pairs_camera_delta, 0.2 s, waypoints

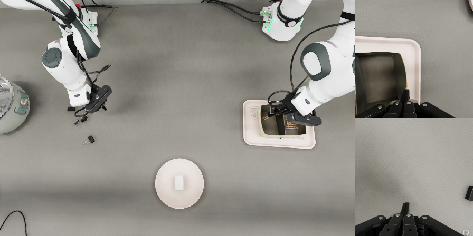R -329 -45 1051, 19 41 89, -59 77 -24, 1. L 376 -16 949, -35 33 88, -94 -15 -32, 1. Camera 1035, -4 -34 -94

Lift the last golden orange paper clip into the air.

R: position x=-54 y=-5 z=+10 rotation rx=+1.4 ry=-1.3 rz=+3.4 grip=-1 | L: position x=+46 y=-23 z=-6 rotation rx=+1.4 ry=-0.8 rz=-1.0 grip=-1
